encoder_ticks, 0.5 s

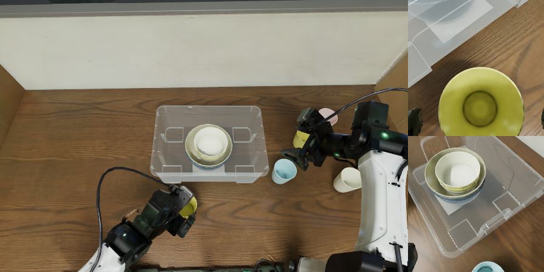R joints -19 85 87 -71 -47 -64, 334 -238 288, 47 61 -65, 79 -61 0, 92. L joints -40 52 26 -22 1 1, 205 78 110, 51 -44 -74, -65 -76 0, 92. Camera 21 20 883, 49 -2 -87, -3 -100 1
1831,3015,3038,1239,1515,1315,92,1588,2635,2349,1802,2063,2055,92

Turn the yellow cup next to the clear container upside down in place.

1831,3015,3038,1239,1518,1316,93,1587,2735,2301,1939,2063,2054,93
